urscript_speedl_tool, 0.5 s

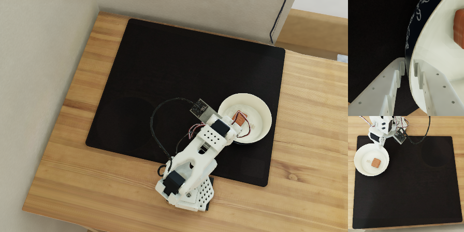R 138 791 296, 25 93 26, 65 -36 67, 5. Camera 853, 0 92 39, 100 0 0

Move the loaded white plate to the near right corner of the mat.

speedl(in_tool([-0.019, -0.028, 0.023, 0.00, -0.07, 0.17]), a=5)
rq_move(255)
